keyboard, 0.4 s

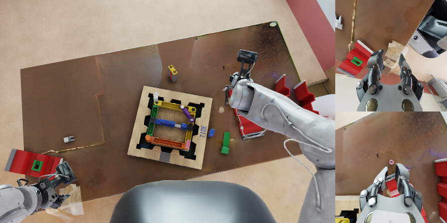R 299 933 430, 15 71 69, 98 1 -21, 20. L -370 918 -24, 21 97 15, 60 -1 -80, 40. Camera 1005, 0 96 28, 100 0 0

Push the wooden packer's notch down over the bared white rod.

R> a1
